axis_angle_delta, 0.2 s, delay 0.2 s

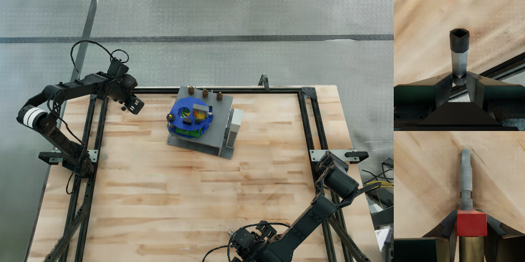R -264 -137 15, 21 24 -95, 76 -65 1, 17. L 301 304 49, 30 -25 -92, 65 76 1, 17. Camera -310 19 1023, 43 1 -90, 0 -100 -1

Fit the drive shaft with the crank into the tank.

right position: 0.3 0.1 2.5; rotation: -0.59 0.05 0.80 0.1; gripper: 0.0
left position: 0.0 0.0 0.0; gripper: 0.0
